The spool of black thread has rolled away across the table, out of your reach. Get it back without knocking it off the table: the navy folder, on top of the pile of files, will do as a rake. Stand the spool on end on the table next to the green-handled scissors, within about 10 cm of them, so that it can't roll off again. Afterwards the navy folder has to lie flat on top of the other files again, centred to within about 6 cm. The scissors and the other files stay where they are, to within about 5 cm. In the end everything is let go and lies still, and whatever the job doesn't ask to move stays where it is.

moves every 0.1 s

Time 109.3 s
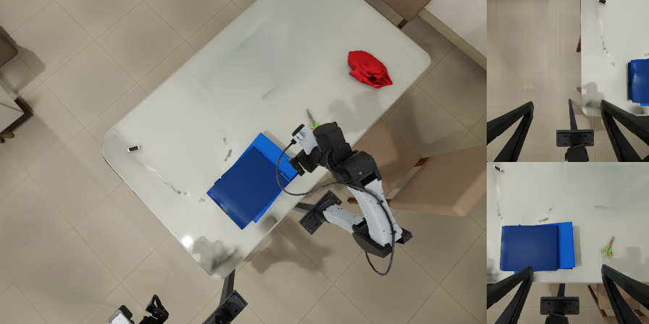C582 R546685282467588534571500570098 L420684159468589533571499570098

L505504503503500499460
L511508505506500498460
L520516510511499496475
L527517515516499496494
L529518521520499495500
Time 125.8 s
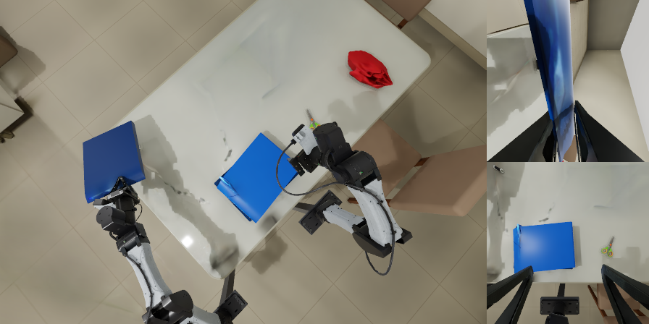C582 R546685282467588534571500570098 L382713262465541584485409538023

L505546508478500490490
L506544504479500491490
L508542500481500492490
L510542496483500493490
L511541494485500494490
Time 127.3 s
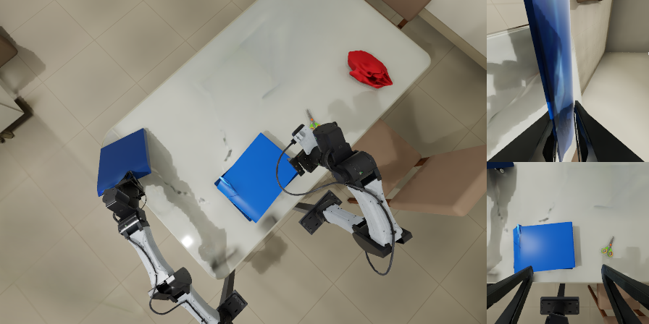C582 R546685282467588534571500570098 L381730268467557575477418553023

L523507486489496495490
L524505483488496494490
L525504481488496494490
L525504479488496493490
L525504477487496493490
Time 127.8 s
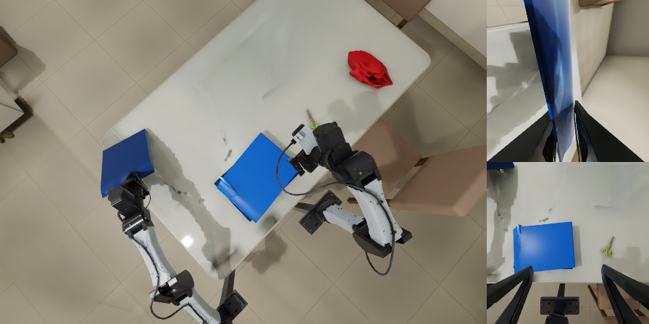C582 R546685282467588534571500570098 L385729267465559572474420553023

L524504477488496493490
L524504476487496494490
L525503474487496494490
L525503474487496494490
L526503472487496493490
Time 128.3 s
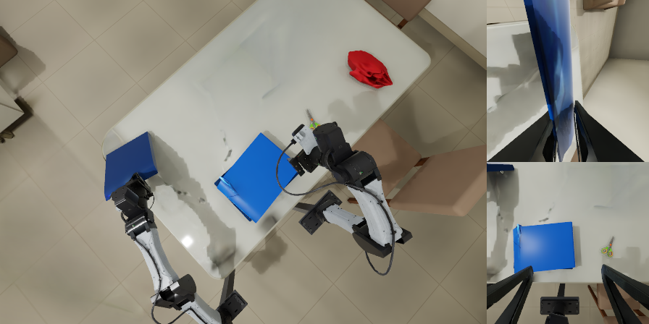C582 R546685282467588534571500570098 L390727265464562569471422555023

L526503471487496493490
L526503470487496494490
L527503469487496494490
L528503468487496494490
L529503466487496493490
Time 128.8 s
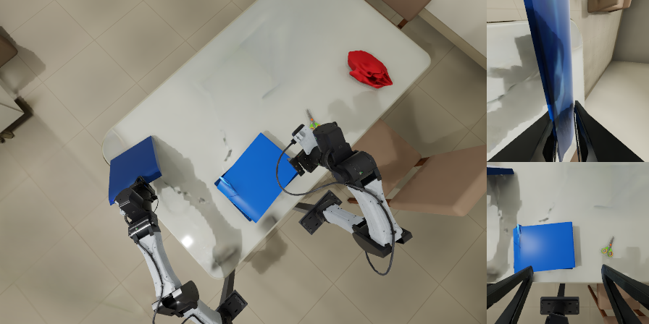C582 R546685282467588534571500570098 L395725261463566566467425557023

L529503464487496493490
L531503462486496493490
L532503460486496493490
L534503458486496493490
L535503456486496493490
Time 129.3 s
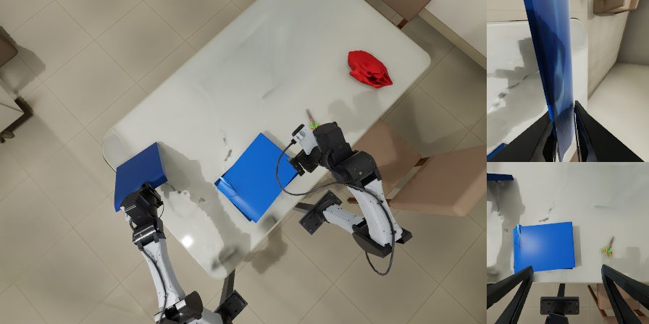C582 R546685282467588534571500570098 L403722255464570562464428559023

L536504454486496493490
L537504453487496494490
L538504451487496494490
L538505451487496494490
L537505451487496494490
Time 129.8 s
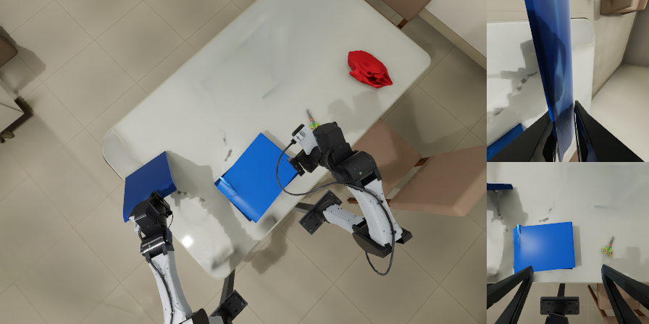C582 R546685282467588534571500570098 L413720245466573559460432562023

L536506450487496494490
L535506448487496495490
L535507447487497495490
L534508447487497496490
L534509447487497496490
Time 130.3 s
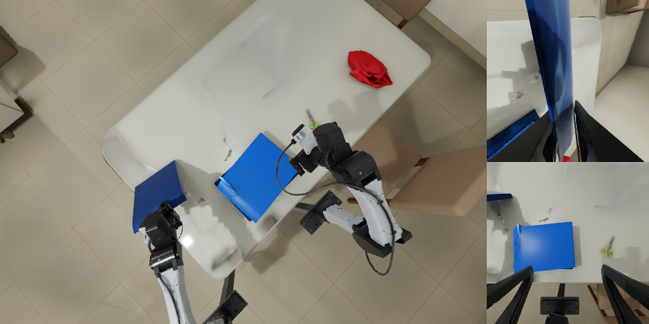C582 R546685282467588534571500570098 L424717235468576556458435563023

L533510447487497496490
L533510446488497497490
L532511445488497497490
L531512445488496498490
L529512445488497498490
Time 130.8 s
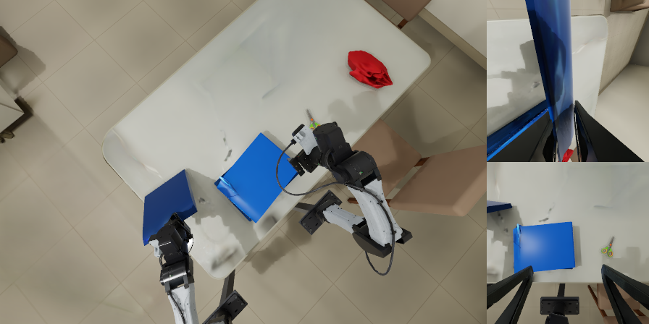C582 R546685282467588534571500570098 L435716224470577556457437565023

L528513445488497499490
L527515444488497499490
L526516443488497499490
L525517443488497499490
L523518443488498500490
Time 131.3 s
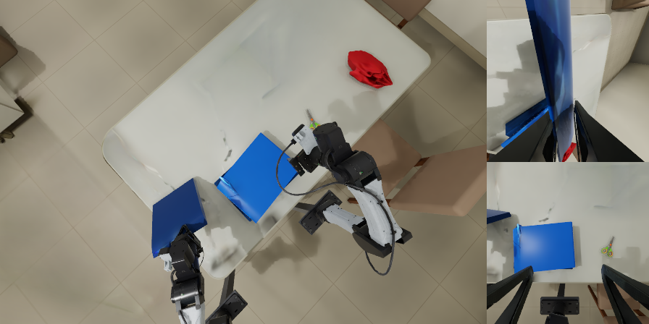C582 R546685282467588534571500570098 L443714214471577557457437565023

L521520444488498500490
L519521445488498501490
L516522447488498501490
L514522449487499501490
L509522456487498501490
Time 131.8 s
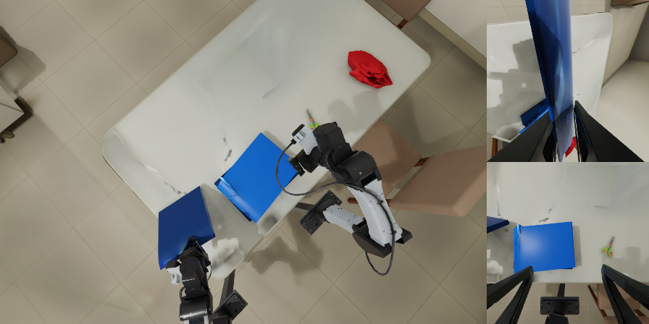C582 R546685282467588534571500570098 L451714203472576559459435564023

L507523458487499501490
L506524459487499501490
L505525459487499501490
L506524462487499501490
L506524464487500501490
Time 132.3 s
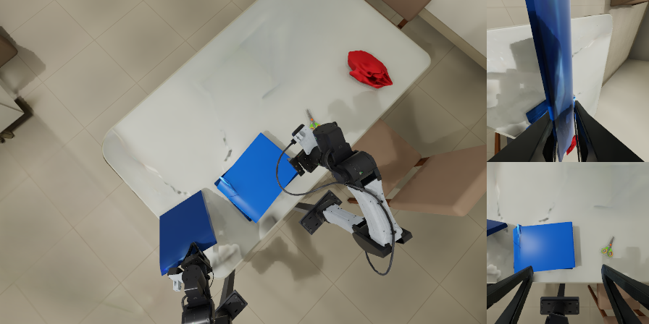C582 R546685282467588534571500570098 L453714198473575560460435564023

L506524464487500501490
L505524465487500501490
L505524465487500501490
L505525466487500501490
L505525468486500501490
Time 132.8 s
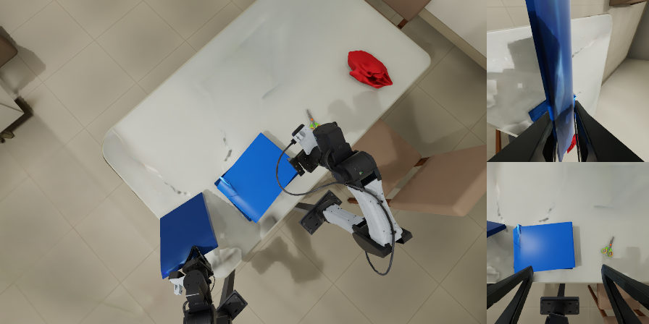C582 R546685282467588534571500570098 L453714195473575561460434563023

L504525470486500501490
L503525472486500501490
L502525472486500501490
L502525472486500501490
L502525472486500501490
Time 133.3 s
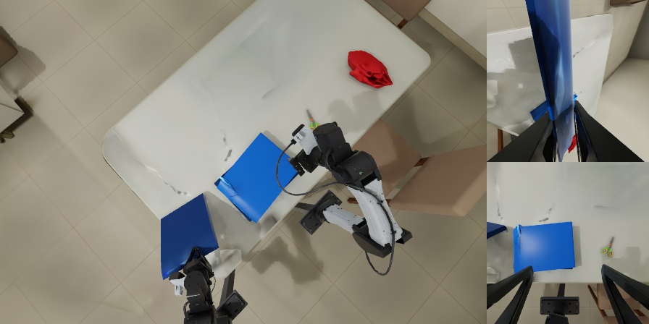C582 R546685282467588534571500570098 L454715194473576560461435565023

L502523474487500501490
L501517479489499501490
L501512484491499500490
L501511487493499499490
L501511489493499499490
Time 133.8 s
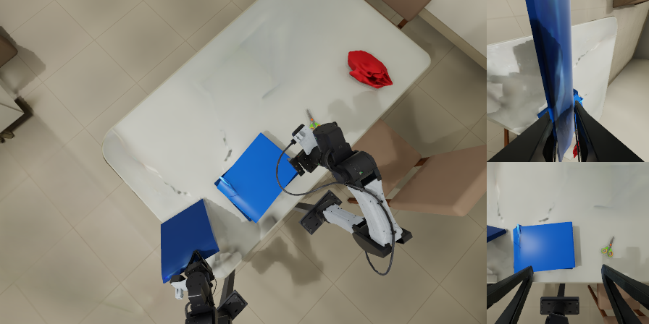C582 R546685282467588534571500570098 L454717191471578556462437568023

L501511490494499499490
L501511491494499499490
L501511491494499499490
L501510491494499499490
L501509492495499499490
L501509493495500499490
L501509493495500499490
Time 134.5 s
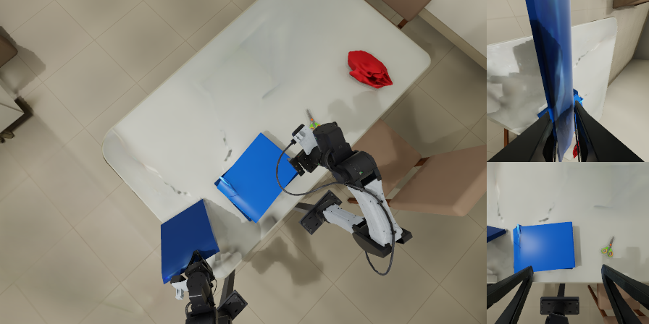C582 R546685282467588534571500570098 L454717191471578556462437568023

L501508493495500499490
L502508493495500499490
L501508493495500499490
L501508494495500499490
L501508494495500499490
L501508494496500499490
L501508494496500499490
L501507494496500499490
L501507495496501499490
L501507495496500499490
L502506495497500499490
L502505495497501499490
L502505495497500499490
L502505495497500499490
L501505495497500499490
L501504495
L502505495497500499490
L502504495
L501504495
L501504495
L501504495
L502499495
L502495495
L501486495
L501478496
L501470499
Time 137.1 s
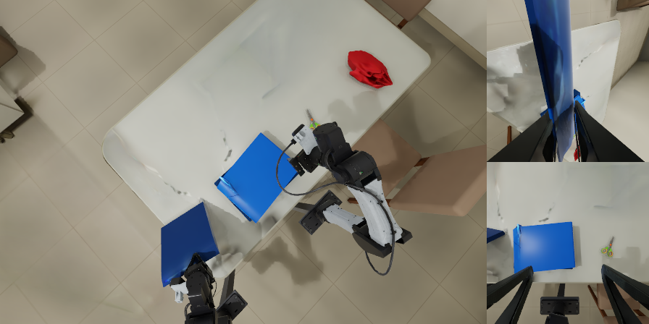C582 R546685282467588534571500570098 L454715188471581551460441571023

L501466502502502501490
L503464509507504503490
L504461518513505506490
L506460532521508509490
L508457542528510512490
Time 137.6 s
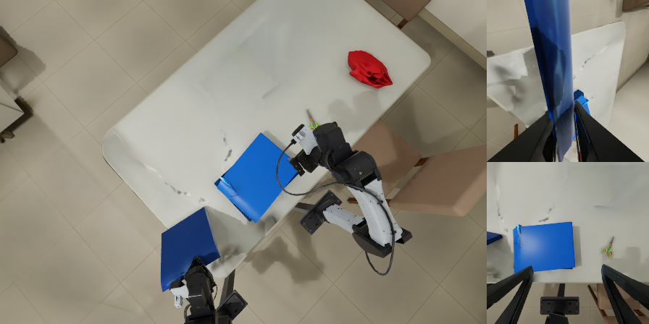C582 R546685282467588534571500570098 L456713186471583547462445574023

L510456551534513513490
L513454559539516513490
L509450556537513511490
L505445550534509508490
L502441543531506506490
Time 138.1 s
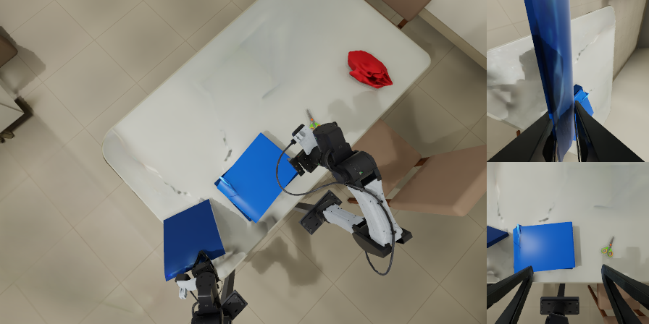C582 R546685282467588534571500570098 L459717190471577557475437573023

L506440550536510506490
L506440549536509506490
L506439548535508505490
L505435543533506504490
L504434541533506504490
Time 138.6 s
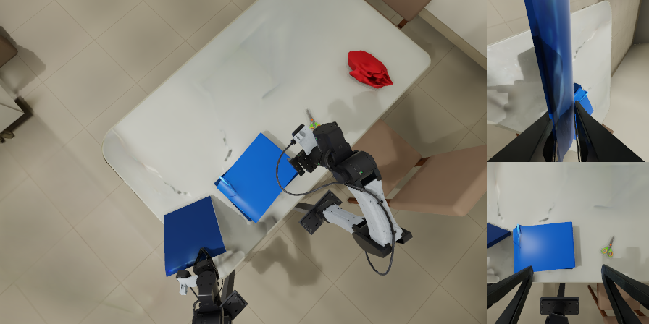C582 R546685282467588534571500570098 L459718193472575560479434572023

L504434541532505504490
L504434541532505503490
L503435540532504503490
L501435539532502503490
L498437538531500503490
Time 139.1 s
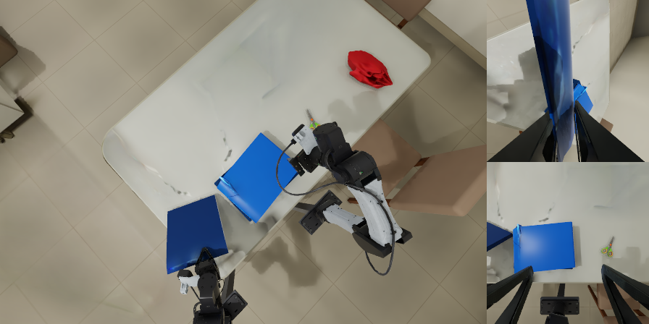C582 R546685282467588534571500570098 L462717193475574563482433572023

L501441546535504504490
L506451552538510504490
L512463555539515504490
L517475552537519503490
L523477551536523501490
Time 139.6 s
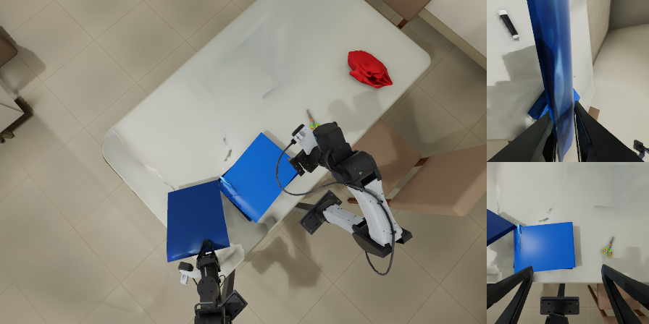C582 R546685282467588534571500570098 L464713203482556581492418556023

L526477551536526500490
L526478548535527500490
L527479543534528500490
L527477539534528499490
L528478535533529499490
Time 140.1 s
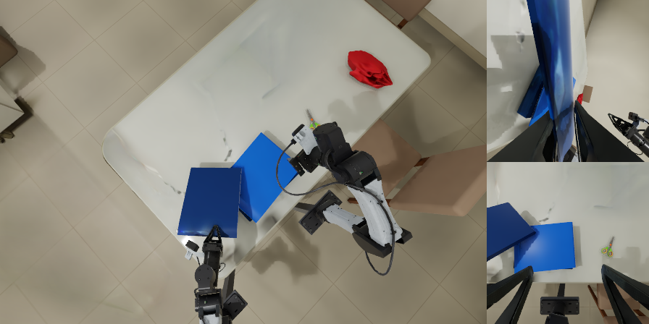C582 R546685282467588534571500570098 L472722215509544589500410544023

L530480531532531498490
L531482526531532498490
L532484521530533497490
L534487517528533497490
L533487513526532498490
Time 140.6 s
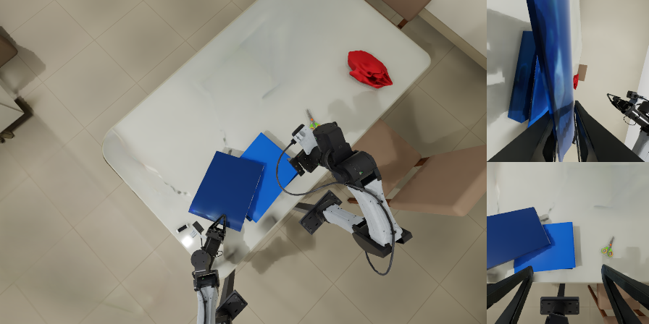C582 R546685282467588534571500570098 L479730224538530587503405531023

L529482509523527499490
L526483504521525499490
L522484502519522499490
L519486502519521500490
L516487501518518500490
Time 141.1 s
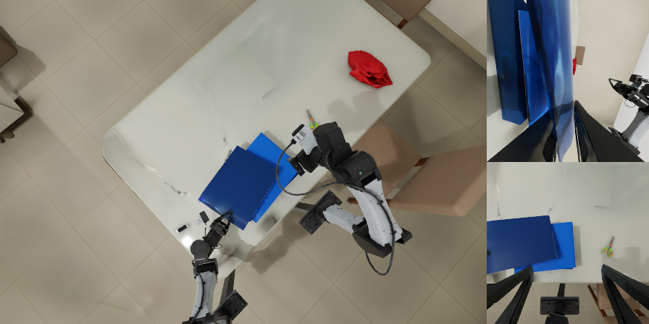C582 R546685282467588534571500570098 L486733228557523579505403524023

L514486499517516500490
L513487498516515500490
L513487497515514500490
L512489497514514500490
L512490497514513500490
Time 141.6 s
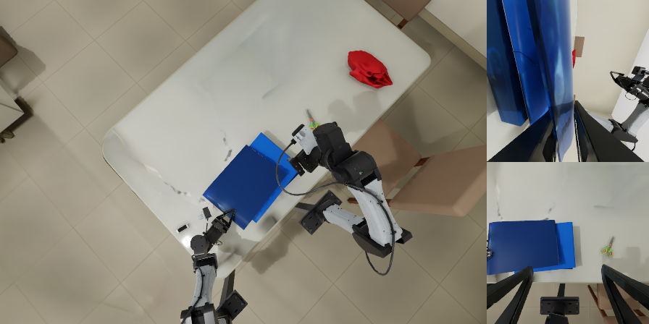C582 R546685282467588534571500570098 L488735229565520573506402521023

L511490496514512500490
L509489495513510500490
L508488494512509500490
L507487495512508500490
L506487495512507500490
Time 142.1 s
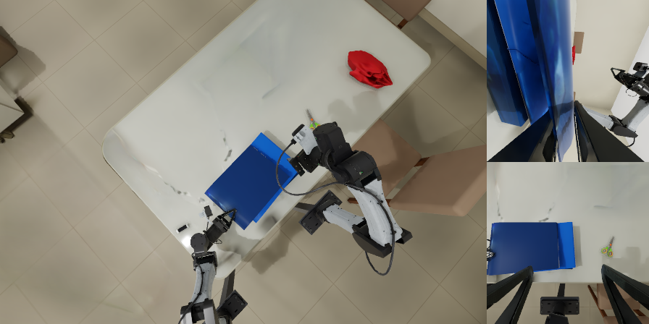C582 R546685282467588534571500570098 L489735229568518571506402519023

L505487496512506500490
L505486496512506500490
L503485497511504501490
L502484499511503501490
L500484500510501502490
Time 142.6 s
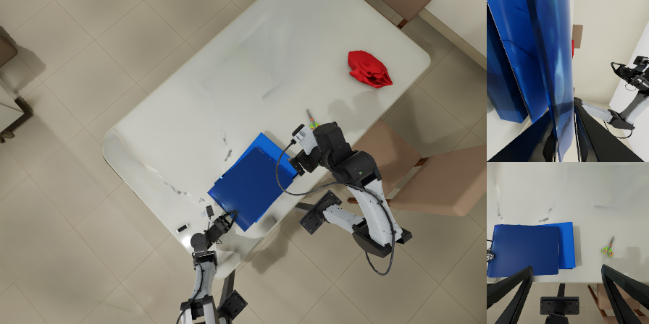C582 R546685282467588534571500570098 L491736228572516567505402518023

L499486501510500502490
L498489502508499502490
L498491502507499502490
L499493502505499501490
L499496501503499501490
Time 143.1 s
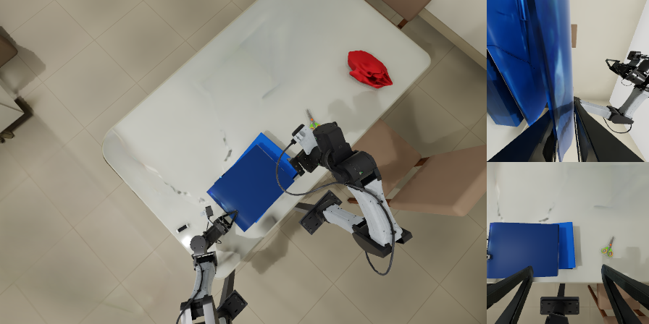C582 R546685282467588534571500570098 L491732228573511568506401509023

hold
hold
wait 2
L499506502
L499512503
L498522504
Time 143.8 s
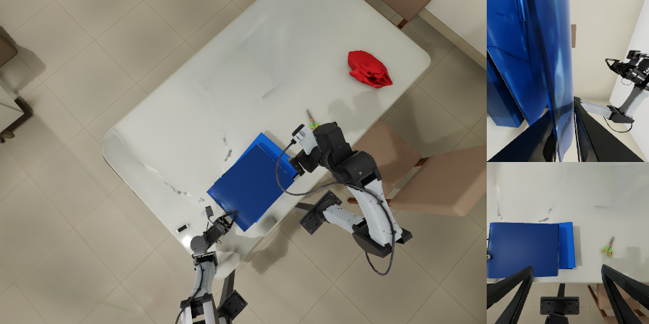C582 R546685282467588534571500570098 L491734228573511568507401509023

L498529505
L498530505
L497526506
L497521506502499501514
L497523505500499500511
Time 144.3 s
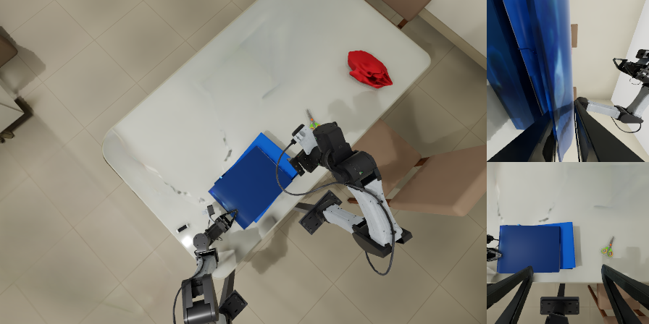C582 R546685282467588534571500570098 L491744228573510568507400506029

L498522504498499499510
L498521503497499499500
L499516502496499499511
L499512502495499499511
L499511502495499499506
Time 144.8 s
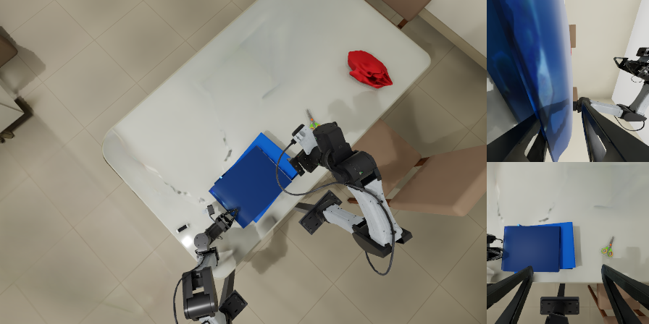C582 R546685282467588534571500570098 L491747229572508568508400503044

L499512502494499498500
L499512502494499498500
L499513501493499498500
L495513497493499498500
L492512493493499498500
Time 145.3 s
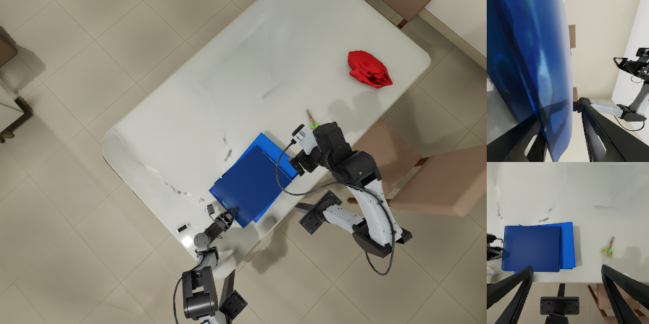C582 R546685282467588534571500570098 L490747229572508569508400503044

L485512489493499498500
L480512486493500499500
L476512486493501499500
L475511487494501499500
L480508489495502499500
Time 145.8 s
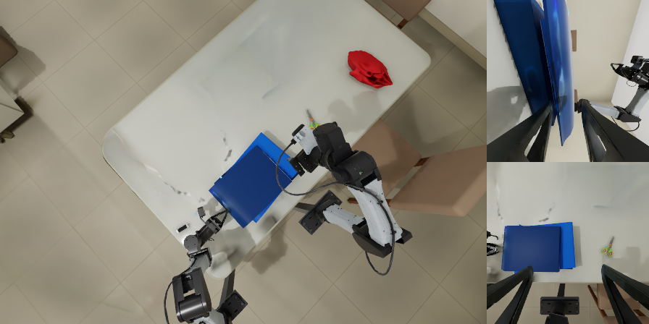C582 R546685282467588534571500570098 L479748227570509571507400505044

L485506492495503499500
L494505494496503499460
L500504495496503499460
L503503495496502499477
L503503496496502499500
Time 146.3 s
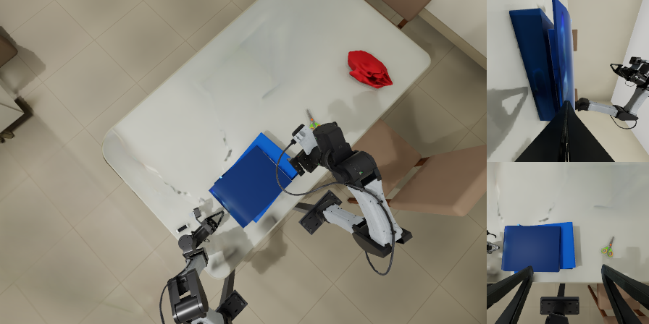C582 R546685282467588534571500570098 L476749226571509570507400506000

L503503497497501499500
L502502497497501499500
L502501498
L504501500497500501500
L506499503497499502500
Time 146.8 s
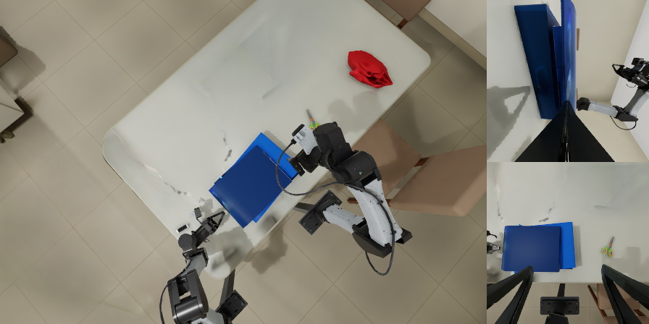C582 R546685282467588534571500570098 L476750226572511569507401509000

L510499508497498503500
L513501513496497504500
L515503517496497503500
L514502520497497503500
L513501522499496502500
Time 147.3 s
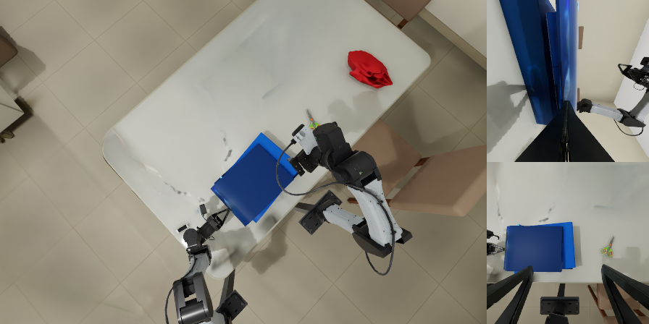C582 R546685282467588534571500570098 L482750229572516568510401512000

L514501523499496502500
L515501523499496501500
L514503522499496500500
L511506519498496499500
L509509516497496498500
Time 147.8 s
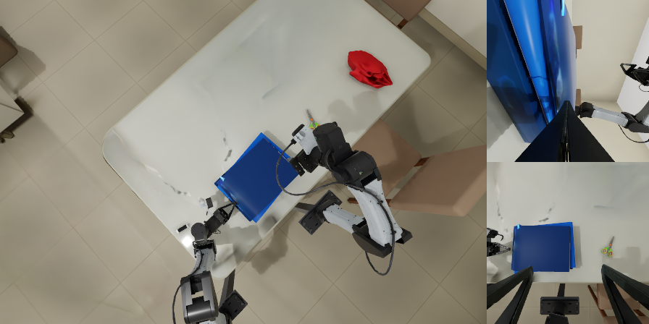C582 R546685282467588534571500570098 L489747236572516568513401509000

L502509509496496498500
L498508503496496498500
L492504496497497499500
L487499491497497499500
L486497488497497499500
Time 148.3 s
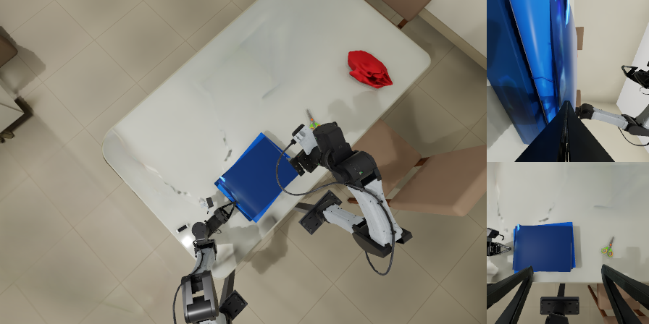C582 R546685282467588534571500570098 L488748236571517569511401512000

L486491488
L492492493
L498496495
L501501497
L500502497
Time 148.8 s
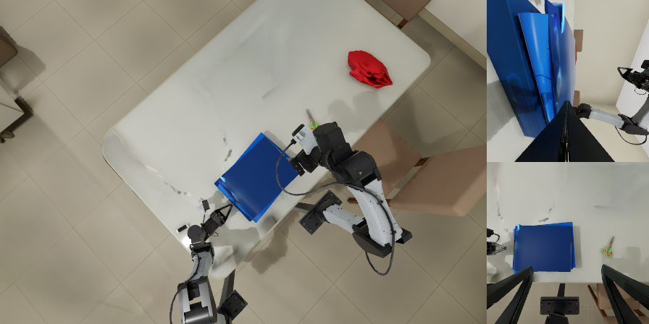C582 R546685282467588534571500570098 L485745234570517570511401512000

L500501497
L500501497
L500500498
hold
hold
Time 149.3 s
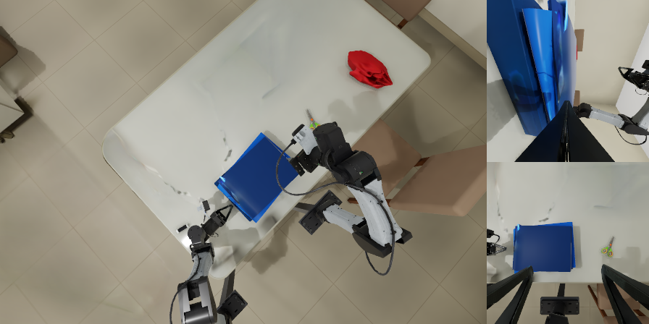C582 R546685282467588534571500570098 L485746233570517569511402513000

hold
hold
hold
hold
hold
R494504499500498500460 L497494499500499501540
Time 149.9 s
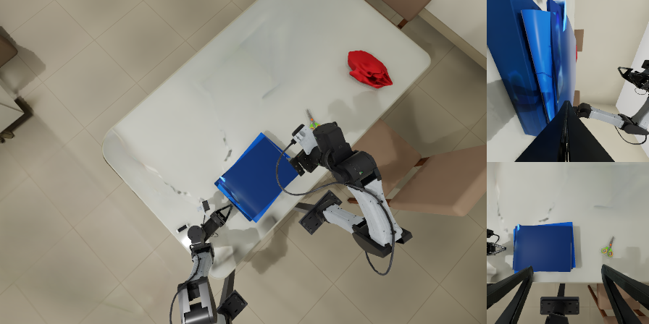C582 R546685282467588534571500570089 L485746233570517570511401513007

R489508497501497501460 L494488497500497502540
R479516495501495501466 L489478493500494505540
R471520492502493502486 L485473491500492507540
R467519491504492503493 L481472489499489509540
R466517492506492505500 L479476487498488510531
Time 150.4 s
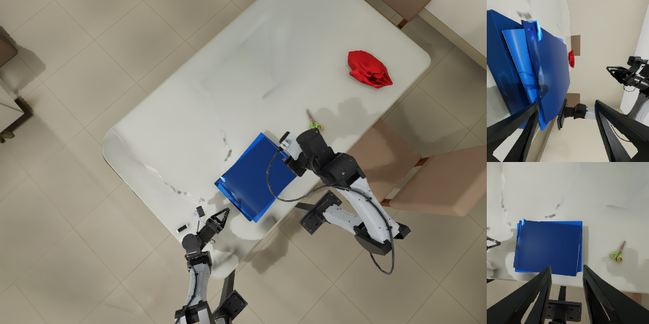C582 R537694278465589528564501577046 L481732230564518575517402509086

R465515492506493506500 L478483483495487511516
R464515491506493506500 L476488480494486512506
R464514490506493507500 L475492478492486513500
R464515489505493507500 L474495475492485513500
R465513487505493507500 L473499473490485514500
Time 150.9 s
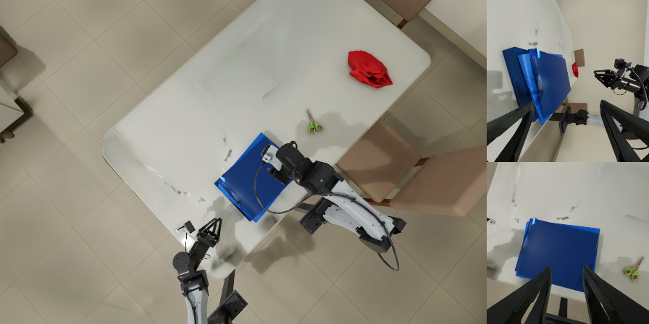C582 R524704272458587525552501585046 L472719221548525584531405511097

R464512486505492508500 L473502470489485515500
R464513485504492508500 L472504469488486516500
R464514484504492507500 L472507467487486516500
R464513482503492507500 L472510466486487516500
R463515481503491507500 L472510465485487516500
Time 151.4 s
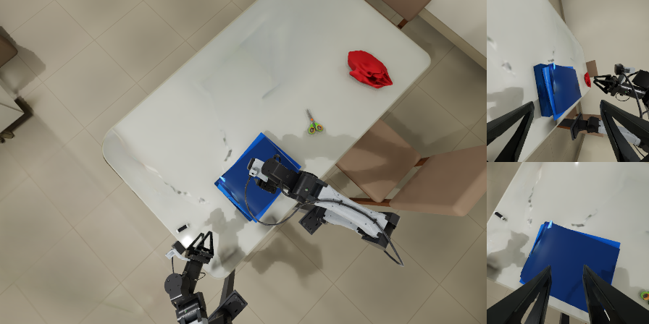C582 R512711263450584521540501592046 L462712209527537589546414522097

R464517480502491506500 L472508465484488516500
R464518479502491506500 L471504465484489517500
R463516478501491506500 L471499466483490517500
R463515477501491507500 L471496466483490518500
R463514476501490507500 L473495465482491517500
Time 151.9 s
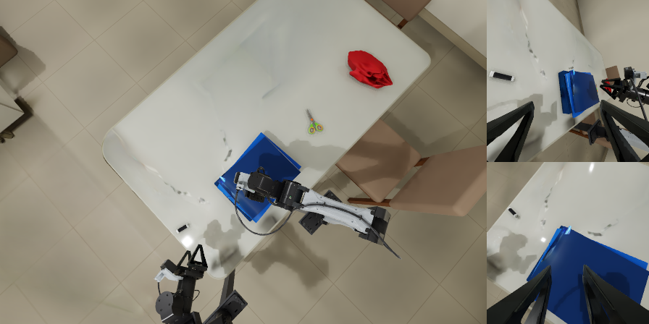C582 R499719253444582514526501597046 L452709196505552585559429540097

R463514474500490507500 L473495463481492516500
R463513473500489506500 L474493462481493515500
R462513472499489506500 L475492462480494515500
R463513471499488506500 L477490462479495514500
R462511471499488507500 L477489463478496513500
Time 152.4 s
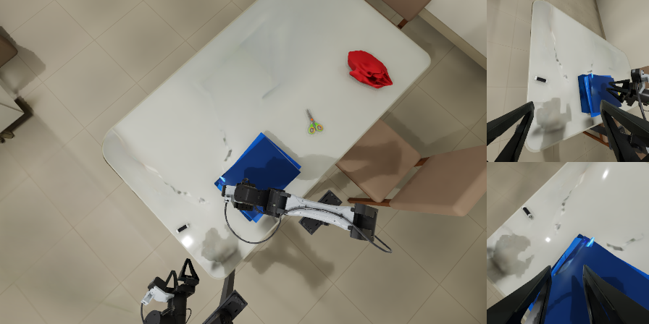C582 R487727243440580506512502599046 L442701183486565575566450556097

R461509471499488507500 L477488463478497511500
R460507471499487508500 L477489463477497510500
R458505471499487508500 L478490464476498508500
R456502471500486509500 L479489464476499507500
R455502471500486509500 L477488465476500506500
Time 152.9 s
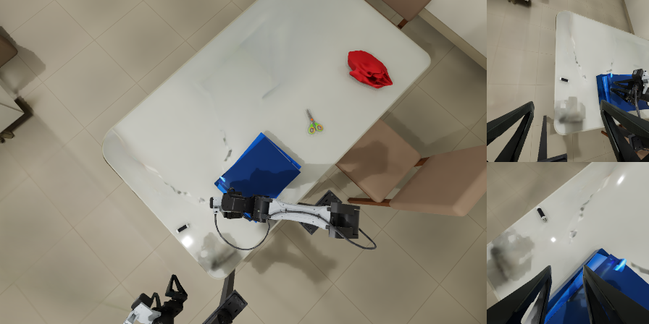C582 R475734232438578495498504600046 L432691172473575560569472566097

R456504471500486509500 L477489466475500505500
R457506471499486509500 L477490467475501503500
R458508472499486508500 L477490469476501502500
R457509472499486508500 L481494472479501500500
R457509472499486508500 L485498476481502499500
